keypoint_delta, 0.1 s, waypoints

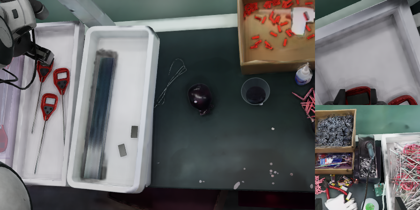R 423 582 77, 2 87 49, 100 2 -6, 89. L -523 873 330, 1 100 0, 91 -1 -42, 35. Camera 985, -25 95 21, 97 25 0

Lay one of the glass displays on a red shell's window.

L501497499503501498495501502
